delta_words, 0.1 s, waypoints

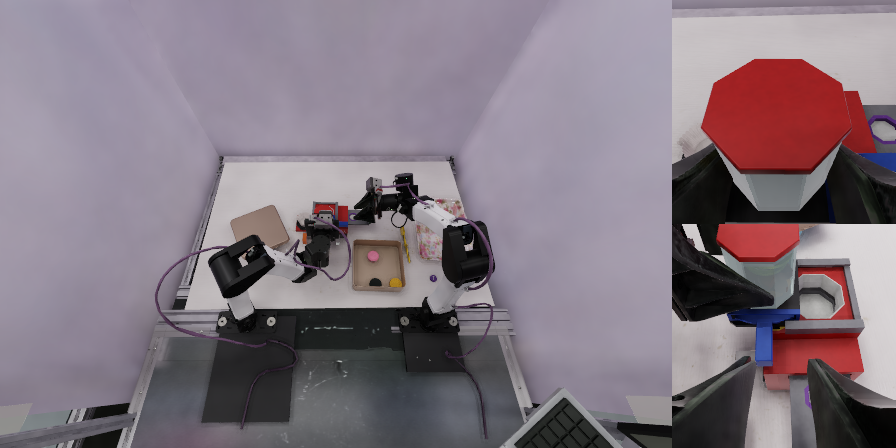R 79 776 512, -97 25 6, 6 1 100, 35. L -39 807 498, 3 4 100, 100 0 -3, 63. Camera 945, 1 86 51, 100 -1 0

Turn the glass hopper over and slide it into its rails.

R up 1 tipaway 0 close 1 L left 1 down 1 away 14 tipaway 1 ccw 1 tipleft 1 close 20
